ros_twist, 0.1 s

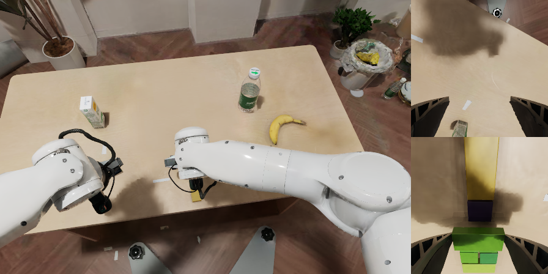R 499 16 37, 34 2 -94, -6 100 0, 55. L 428 255 132, 30 17 -94, -48 88 0, 70. Camera 175 13 772, 47 -6 -88, -11 -99 1

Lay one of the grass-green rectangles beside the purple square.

right_twist: {linear: {x: 0.000, y: 0.000, z: 0.000}, angular: {x: 0.00, y: 0.00, z: 0.00}}
right_gripper: {position: 0.045}
left_twist: {linear: {x: 0.000, y: 0.000, z: 0.000}, angular: {x: 0.00, y: 0.00, z: 0.00}}
left_gripper: {position: 0.070}
